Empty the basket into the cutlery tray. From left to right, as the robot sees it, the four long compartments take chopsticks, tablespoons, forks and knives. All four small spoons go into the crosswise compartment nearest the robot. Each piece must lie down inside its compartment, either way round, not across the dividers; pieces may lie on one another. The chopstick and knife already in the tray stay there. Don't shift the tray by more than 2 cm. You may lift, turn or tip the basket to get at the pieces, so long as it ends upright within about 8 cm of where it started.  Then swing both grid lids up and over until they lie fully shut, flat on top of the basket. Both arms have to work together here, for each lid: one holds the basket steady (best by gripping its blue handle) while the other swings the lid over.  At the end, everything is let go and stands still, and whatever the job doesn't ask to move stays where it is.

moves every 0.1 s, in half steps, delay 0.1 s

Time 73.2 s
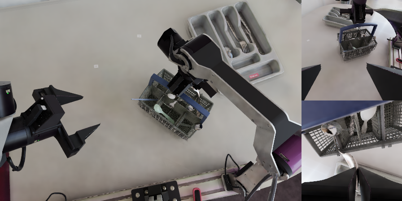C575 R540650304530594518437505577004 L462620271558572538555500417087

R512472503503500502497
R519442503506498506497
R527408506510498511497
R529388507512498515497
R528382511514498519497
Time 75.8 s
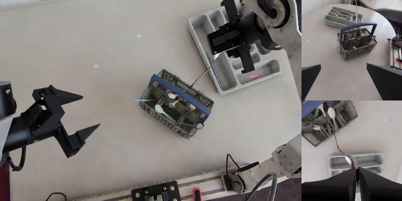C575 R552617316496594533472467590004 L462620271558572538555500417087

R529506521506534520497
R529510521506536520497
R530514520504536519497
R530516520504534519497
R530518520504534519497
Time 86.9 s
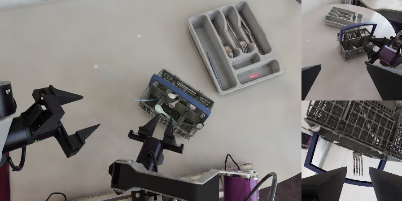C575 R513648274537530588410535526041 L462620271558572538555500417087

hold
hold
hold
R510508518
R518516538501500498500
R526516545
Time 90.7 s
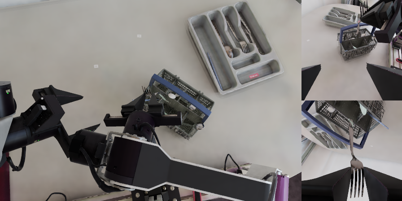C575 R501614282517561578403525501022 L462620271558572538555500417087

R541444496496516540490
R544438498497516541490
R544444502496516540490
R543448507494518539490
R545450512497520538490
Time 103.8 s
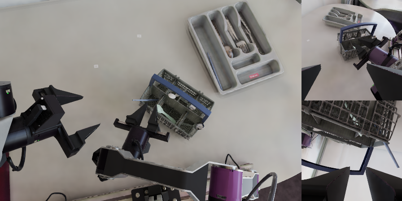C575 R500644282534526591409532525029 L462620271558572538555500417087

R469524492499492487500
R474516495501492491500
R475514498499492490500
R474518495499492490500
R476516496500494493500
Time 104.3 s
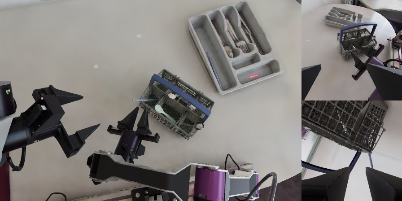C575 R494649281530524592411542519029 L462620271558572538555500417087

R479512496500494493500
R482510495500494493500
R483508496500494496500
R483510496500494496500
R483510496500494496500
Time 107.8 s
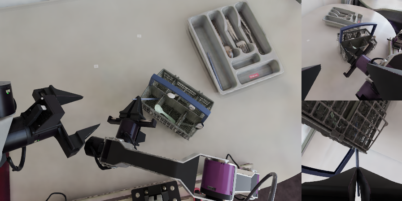C575 R491647290525518595414549513004 L462620271558572538555500417087

R485404469508486488497
R501404458495486490497
R520408451484488492497
R517440466488494497497
R506472487
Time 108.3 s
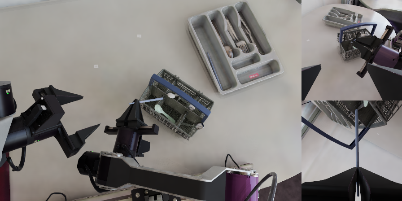C575 R492627282517520596417556503004 L462620271558572538555500417087

hold
R499504497
hold
hold
hold
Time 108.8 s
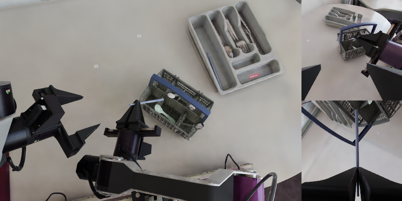C575 R492627281517521596417556503004 L462620271558572538555500417087

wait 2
R529494492487502499497
R556488486472506496497
R553478489478506498497
R553470496480510509497
R560470499474514514497
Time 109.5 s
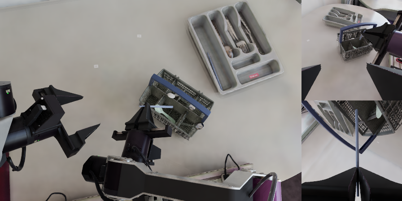C575 R501626279521537591418557496004 L462620271558572538555500417087

R563460505474520521497
R556454510478522526497
R543458514485522531497
R539458518488522533497
R533462519488522533497
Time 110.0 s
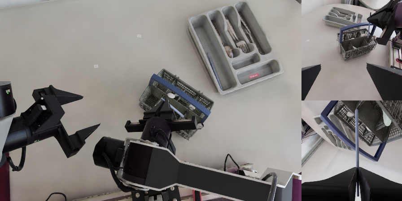C575 R514619281526558577408539502004 L462620271558572538555500417087

R531462522490524534497
R526464522492524535497
R525466524494524534497
R523468524494524534497
R521470526494526534497
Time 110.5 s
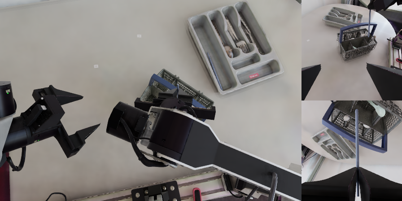C575 R520613286522572566403513519004 L462620271558572538555500417087

R520470527497526534497
R520472527497524534497
R520476527497524534497
R519476529499526535497
R518480531498528532497
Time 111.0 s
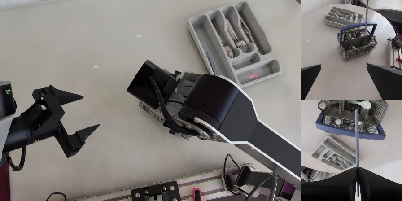C575 R525609292515580558409488539004 L462620271558572538555500417087

R518482531498528532497
R519486534499528531497
R520490535499528531497
R520494535498528529497
R523496534498528529497
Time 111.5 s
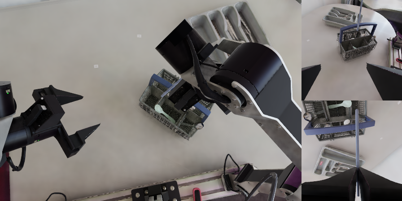C575 R530607298506585552427468560004 L462620271558572538555500417087

R524500537497530527497
R527504536497532527497
R525510538496532524497
R528514537496530524497
R528522537495532523497
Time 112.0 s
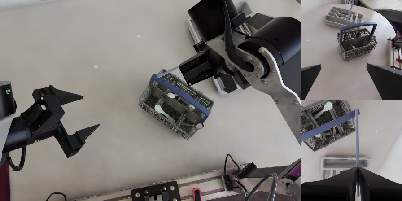C575 R536609306499588548454457578004 L462620271558572538555500417087

R531524537493534522497
R531528537492532519497
R532532540492532519497
R532536540491534518497
R533538538491534518497
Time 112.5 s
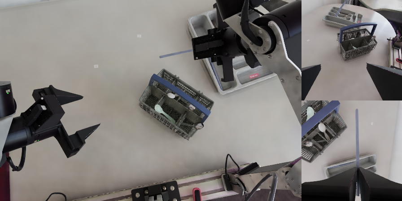C575 R543616314496590543487457589004 L462620271558572538555500417087

R533542538491534518497
R535546537489534517497
R535548537489534514497
R535552537489536514497
R533554538490536515497
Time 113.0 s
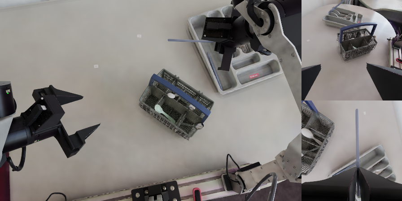C575 R550626322494593537521465591004 L462620271558572538555500417087

R534556536490534515497
R534558532489534517497
R534560532489534517497
R534562529490534515497
R530566527490534515497
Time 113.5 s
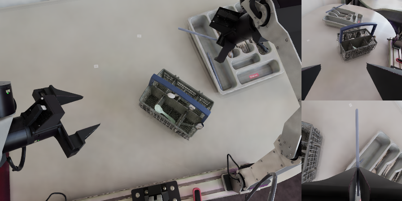C575 R557639330490594532553478582004 L462620271558572538555500417087

R529570521492534516497
R529572521492534516497
R528576516491534518497
R526578515492534519497
R526580512491534518497
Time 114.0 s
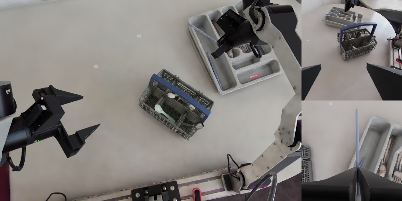C575 R562655335483594530578494563004 L462620271558572538555500417087

R523580512492532516497
R515552507493520510497
R514554504495518511497
R512556510496522514497
R516554508495520511497
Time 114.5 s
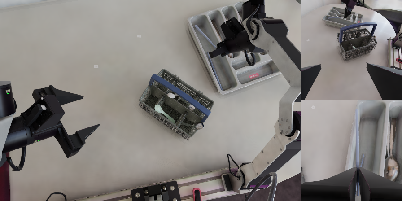C575 R565669338478593530589507544004 L462620271558572538555500417087

R512554500496514507497
R508546503498510506497
R506538502500508504497
R506534502498508503497
R504526500498506503497
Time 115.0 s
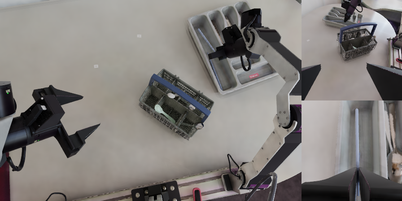C575 R566679339476592530593513536004 L462620271558572538555500417087

R504520500
R506518502499504502497
R503518502
R503518502499504502497
R504518500
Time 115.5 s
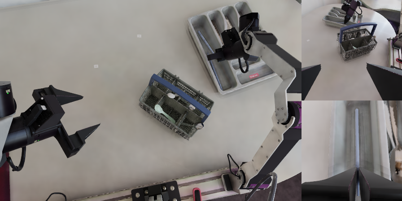C575 R567684339475592529593515533004 L462620271558572538555500417087

R504510500
R504504500
hold
hold
R502500501502502501514
R502500501502502501511
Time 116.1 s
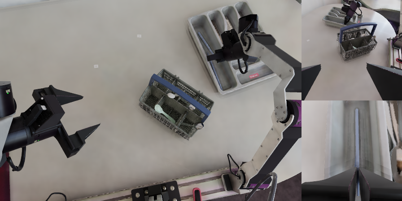C575 R567685339475592530594515532006 L462620271558572538555500417087

R502500501500500500508
hold
hold
hold
R501460487503502499500
R503422473503504499500
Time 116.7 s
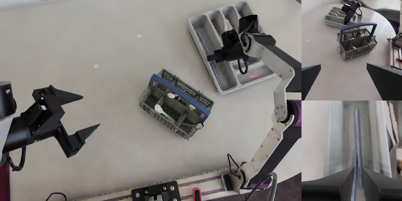C575 R567684338475592529594516531014 L462620271558572538555500417087

R494398451506512499500
R484398437508518498500
R473414413509520497516
R462424404509520497516
R461426401509520497516
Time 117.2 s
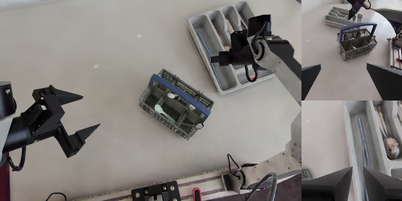C575 R563663323481591538598514516029 L462620271558572538555500417087

R465424403509520497508
R468424403509520497500
R469424404509520497500
R468428403511520498500
R466430402511518498500
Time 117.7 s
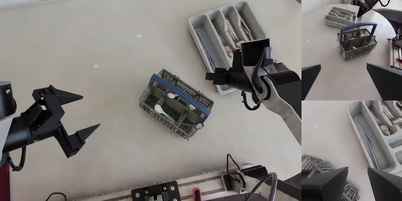C575 R555646301492588546599512495036 L462620271558572538555500417087

R469446411508514498500
R475458424507510500500
R478466431507510500500
R484478454506506499500
R481486452506506499500
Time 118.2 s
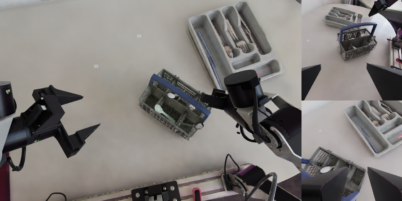C575 R549636283497586551598513484036 L462620271558572538555500417087

R480490439507514497500
R471490427507512497500
R481494452504504498500
R481512456503504495500
R478526450507516497500
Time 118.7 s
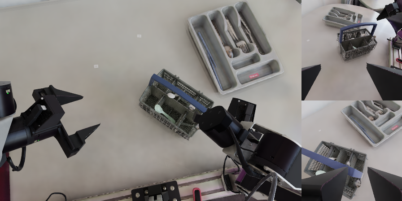C575 R545635271505583555594514469036 L462620271558572538555500417087

R474536440504512493500
R484530459501504491500
R489530474501502491500
R490532482503506495500
R492534483503504492500
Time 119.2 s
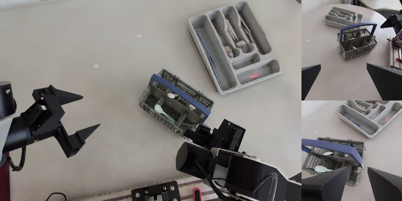C575 R540642262512582556591514460036 L462620271558572538555500417087

R494530487502504494500
R495524490
R495518492502502497500
R495516492
R495516492502502497500
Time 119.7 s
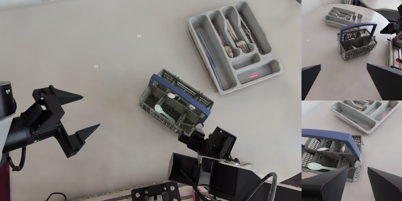C575 R539648260516582556589512457036 L462620271558572538555500417087

R495516492
R494516494502502497500
R498510496
R498504499
hold
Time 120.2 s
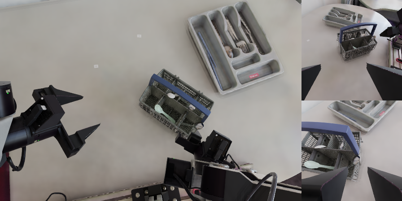C575 R538650258518581556589511455036 L462620271558572538555500417087

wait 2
R505518515
R508536529
R514540533
R515536529501504498500
R512532522
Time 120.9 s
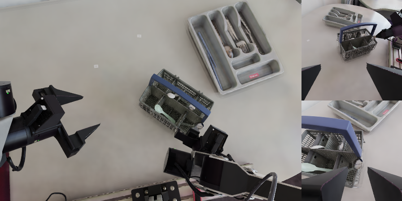C575 R539657264518581556589512456036 L462620271558572538555500417087

R511528519
R508518513
R507508504
R495498508500500500495
R485494516500500500495
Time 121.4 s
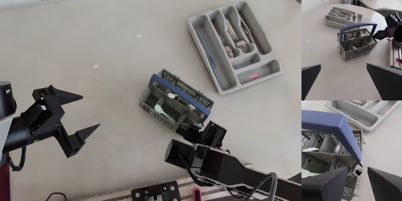C575 R540660266518581556589511455035 L462620271558572538555500417087

R479492522500500500492
R476490523500500500494
R476490523499502502492
R476490523501502503494
R480498520502500501495
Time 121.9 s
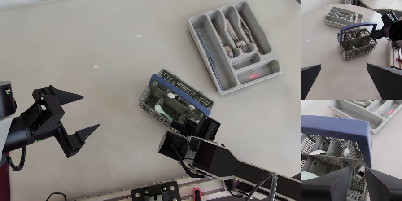C575 R535658271519580556588511455022 L462620271558572538555500417087

R486508515
R492520509
R494526506
R499520502
R502510501
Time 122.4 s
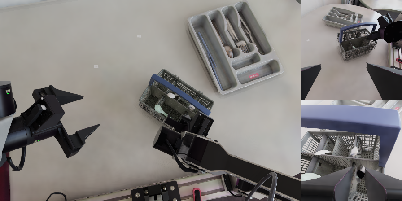C575 R532662273518580557588512455020 L462620271558572538555500417087

R502502501498500499480
R502500501500500500480
R503502499498500499491
R500502500
R502500501
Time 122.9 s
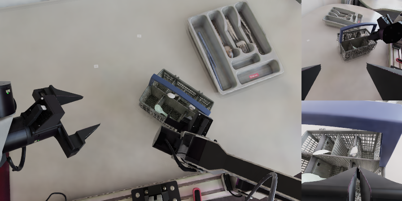C575 R532662274518580557588512455004 L462620271558572538555500417087

R500500500
R493476500498498496497
R486452500494494491497
R477418506491486485497
R470398514491480480497
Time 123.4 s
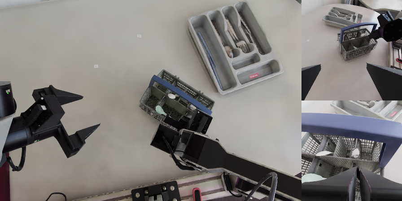C575 R532655273523581554591502459004 L462620271558572538555500417087

R470396516492476478497
R472406518492472478497
R475434498489476476497
R475456479489482474497
R481480481492488483497
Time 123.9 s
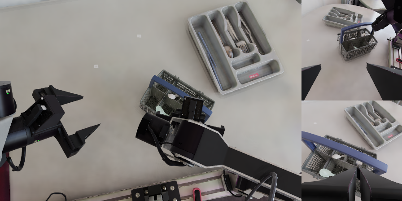C575 R528636273530581551595478478004 L462620271558572538555500417087

R487494494497494493497
R494496501
R497496501
hold
hold
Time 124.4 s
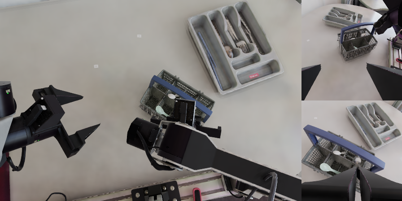C575 R526636272531580551595475481004 L462620271558572538555500417087

R524496482495494497497
R547496464488488492497
R562494452487484491497
R540496468493490496497
R548500488491486492497
R564502501484478487497
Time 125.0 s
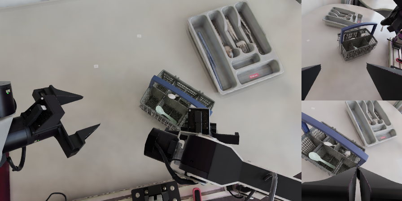C575 R537635265532582547594466497004 L462620271558572538555500417087

R558502502487488491497
R551504521490490493497
R549510541488482490497
R550510544488488492497
R547512549490490493497
